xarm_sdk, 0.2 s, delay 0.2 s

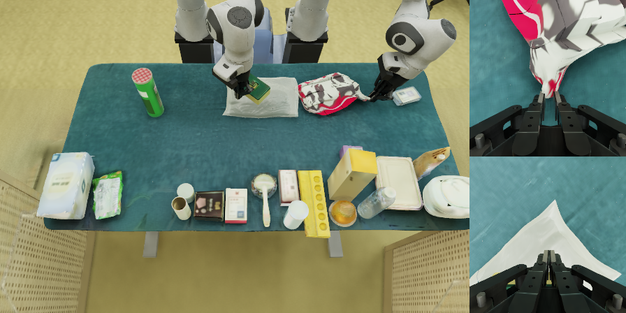R 408 -58 79, 0 0 -100, -70 -72 0, 1. L 385 458 37, -2 -26 -97, -100 5 0, 12. Camera 1109 -68 957, -45 0 -89, 0 100 0
right.set_servo_cartesian([407.7, -58.1, 79.1, 179.8, -0.1, -44.2])
right.set_gripper_position(10)
left.set_servo_cartesian([385.1, 458.2, 37.0, 179.7, -15.1, -93.0])
left.set_gripper_position(117)

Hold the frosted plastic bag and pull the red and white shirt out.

right.set_servo_cartesian([407.4, -47.2, 150.3, 179.9, 0.1, -47.7])
right.set_gripper_position(411)
left.set_servo_cartesian([393.5, 454.6, 78.6, 180.1, -14.5, -95.8])
left.set_gripper_position(401)
